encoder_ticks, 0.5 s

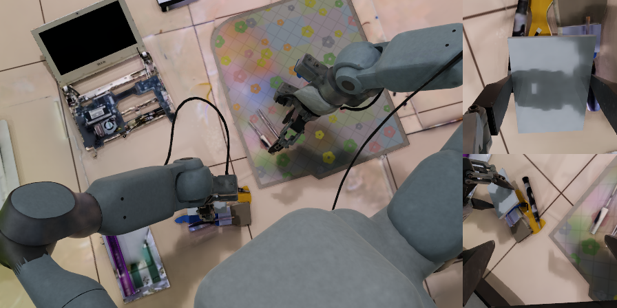R joints 10 15 -94 103 88 -23 -16, 288 -234 202, 5 54 -84, 43 -77 -47, 101. L joints -8 -84 106 -85 -37 34 20, 274 -33 69, -6 -10 -99, -84 54 0, 70. Camera 102 27 1467, 17 -12 -98, -58 -81 0
2165,2217,975,3225,3055,1785,1866,101,1952,1090,3253,1078,1628,2431,2278,70

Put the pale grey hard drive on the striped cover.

2165,2217,975,3225,3055,1785,1866,101,1829,1147,3420,992,2018,2181,2358,29
